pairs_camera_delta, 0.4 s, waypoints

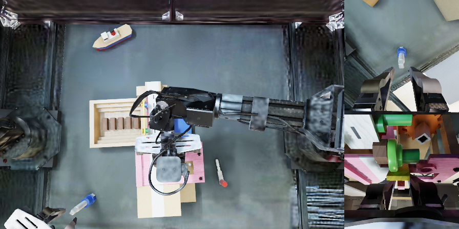R -8 136 530, 1 79 61, 100 -2 2, 21. L -267 261 514, 0 10 100, 79 61 -6, 26. Camera 699, 0 -12 -99

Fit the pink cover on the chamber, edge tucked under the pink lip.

R: position x=+0 y=+0 z=+0 rotation rx=-0.1 ry=+0.0 rz=+0.0 grip=+1 | L: position x=+0 y=+3 z=+32 rotation rx=+0.3 ry=-0.3 rz=+0.0 grip=-1
